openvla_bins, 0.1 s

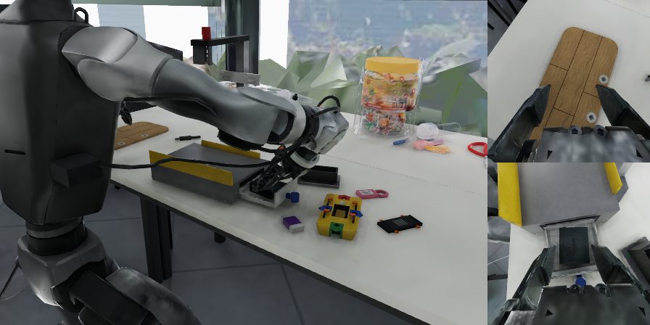R 52 36 755, -48 55 68, 67 -27 69, 53. L -343 -111 1073, 15 50 85, 97 10 -23, 69. Camera 359, 0 -92 -38

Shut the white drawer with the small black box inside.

133 121 122 125 138 129 98 128 128 128 128 128 128 207
